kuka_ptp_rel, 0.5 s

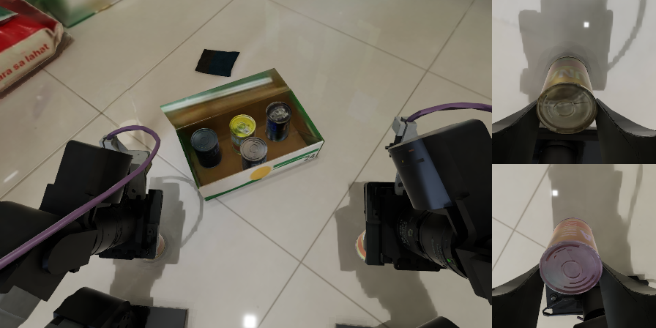R joints 27 52 49 -66 10 23, 150 -173 147, 39 0 -92, 4 -100 2, 53. L joints -12 45 32 -56 -6 -11, 139 213 81, 36 3 -93, 2 -100 -3, 53. Camera 50 4 577, 44 7 -90, 8 -100 -4

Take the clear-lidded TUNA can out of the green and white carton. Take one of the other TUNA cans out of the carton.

R: PTP_REL {A1 -0.22, A2 -2.23, A3 -13.89, A4 12.23, A5 -0.39, A6 -0.59}
R: GRIP(40.5)
L: PTP_REL {A1 0.20, A2 -0.21, A3 -2.82, A4 2.80, A5 0.30, A6 0.24}
L: GRIP(39.8)
